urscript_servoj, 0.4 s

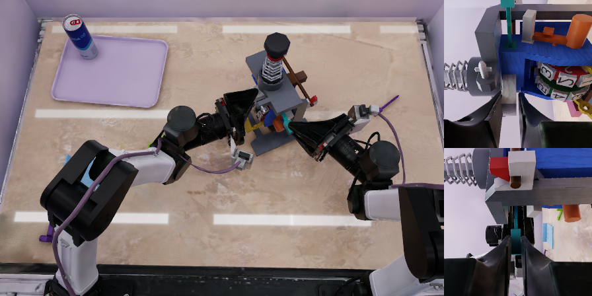R joints 3 99 24 76 -41 91, 353 -148 157, 72 70 0, -1 2 -100, 11. L joints -35 120 57 63 34 90, 421 -57 159, 38 -92 0, 0 0 -100, 16. Camera 1 -10 907, 37 3 -93, 2 -100 -2
servoj([0.0570, 1.7298, 0.4246, 1.3187, -0.7221, 1.5892]) # right
rq_move(222) # right
servoj([-0.6080, 2.0863, 1.0025, 1.0926, 0.6010, 1.5733]) # left
rq_move(207) # left

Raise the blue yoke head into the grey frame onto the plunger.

servoj([0.0714, 1.7512, 0.4544, 1.3091, -0.7083, 1.5894]) # right
rq_move(234) # right
servoj([-0.6067, 2.0843, 1.0027, 1.0962, 0.5971, 1.5719]) # left
rq_move(255) # left
